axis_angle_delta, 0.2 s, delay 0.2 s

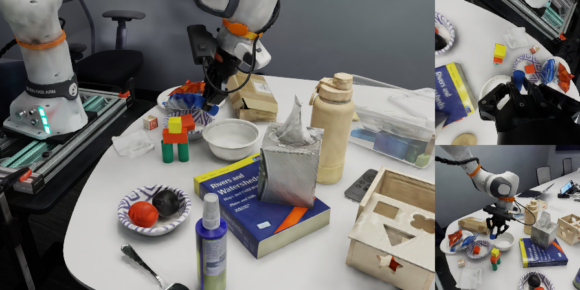R 397 68 137, -42 5 -91, -42 87 24, 29. Camera 689 -820 577, -24 82 -52, 96 28 0

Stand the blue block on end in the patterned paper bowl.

position: -2.5 1.1 0.6; rotation: -0.29 0.68 -0.67 22.9; gripper: 0.0
